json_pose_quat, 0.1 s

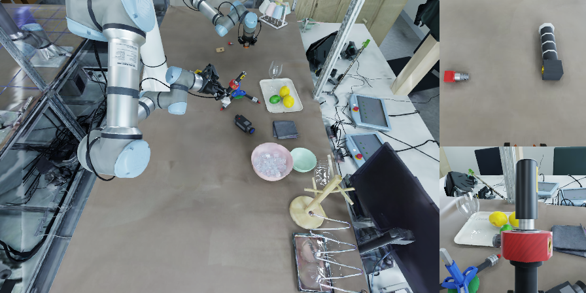R 423 -259 226, 75 34 -57, 34 -93 -11, 27. L 548 438 76, -1 53 -85, 100 1 0, 33. Camera 439 -1150 1009, -3 58 -82, 100 6 0
{"right": {"position": [0.423, -0.259, 0.226], "rotation": [0.130, -0.877, -0.127, -0.444], "gripper": 0.027}, "left": {"position": [0.548, 0.438, 0.076], "rotation": [0.198, -0.678, -0.681, -0.193], "gripper": 0.033}}

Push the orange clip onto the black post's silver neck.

{"right": {"gripper": 0.000}, "left": {"position": [0.535, 0.353, 0.107], "rotation": [0.118, -0.796, -0.564, -0.188], "gripper": 0.000}}
